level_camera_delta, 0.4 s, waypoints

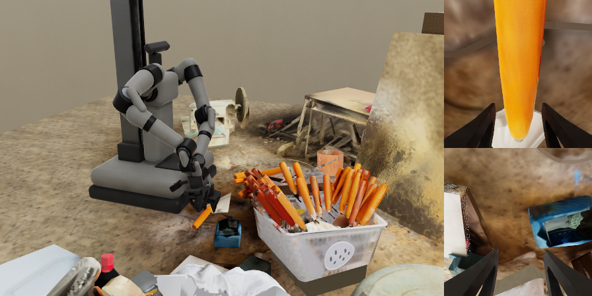R -83 751 1391, 17 98 -6, 34 0 94, 44. L -57 902 1654, 5 98 19, -89 -4 45, 44. Camera 941, 0 34 94, 100 0 0

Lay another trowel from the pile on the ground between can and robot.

R500500500500500500501 L500434495494506501501
